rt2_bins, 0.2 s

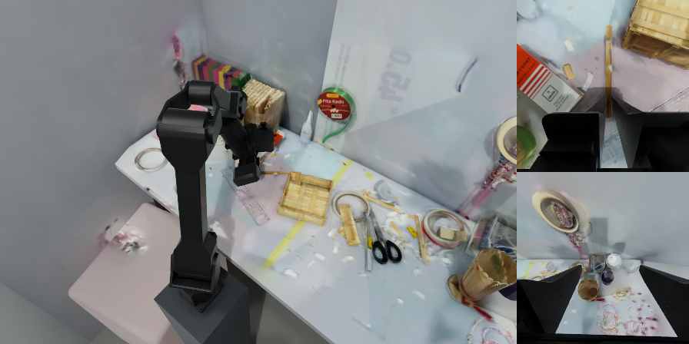R 359 -250 286, 77 -1 -64, 0 -100 2, 86. L 329 362 14, 24 -30 -92, -78 -63 0, 6. Camera -124 3 699, 50 39 -77, 62 -79 0

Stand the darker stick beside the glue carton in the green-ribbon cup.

0 128 128 128 128 128 128 0 128 128 128 128 128 128 255
